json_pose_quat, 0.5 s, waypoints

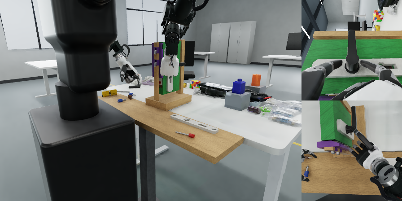R 431 -43 226, 73 68 -2, -2 -1 -100, 33, tips -3 109 204, -4 162 211, -13 120 143, -34 125 145, -52 130 146. L 284 144 122, -35 -67 -65, 90 -5 -43, 94, tips 10 77 206, 12 191 214, 20 120 144, 41 126 145, 59 131 145. Camera -231 -769 348, 55 78 -30, 81 -58 -1
{"right": {"position": [0.431, -0.043, 0.226], "rotation": [0.642, -0.656, 0.285, -0.277], "gripper": 0.033, "thumb": [-0.003, 0.109, 0.204], "index": [-0.004, 0.162, 0.211], "middle": [-0.013, 0.120, 0.143], "ring": [-0.034, 0.125, 0.145], "little": [-0.052, 0.130, 0.146]}, "left": {"position": [0.284, 0.144, 0.122], "rotation": [0.099, 0.602, 0.682, -0.404], "gripper": 0.094, "thumb": [0.010, 0.077, 0.206], "index": [0.012, 0.191, 0.214], "middle": [0.020, 0.120, 0.144], "ring": [0.041, 0.126, 0.145], "little": [0.059, 0.131, 0.145]}}

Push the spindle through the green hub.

{"right": {"position": [0.421, -0.072, 0.226], "rotation": [0.664, -0.655, 0.219, -0.287], "gripper": 0.039, "thumb": [-0.003, 0.110, 0.204]}, "left": {"position": [0.305, 0.255, 0.130], "rotation": [0.106, 0.544, 0.783, -0.282], "gripper": 0.022, "thumb": [0.011, 0.113, 0.206], "index": [0.012, 0.158, 0.210]}}
